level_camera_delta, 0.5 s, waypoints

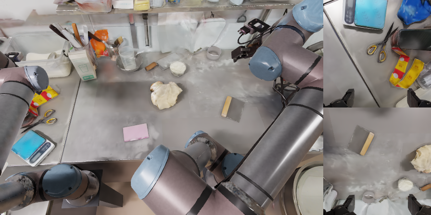R 329 493 530, -1 87 49, -100 1 -4, 88. L -582 636 496, -14 96 26, -89 -23 39, 87. Camera 923, 0 85 53, 100 0 0

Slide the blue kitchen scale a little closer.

L356656385470564502500
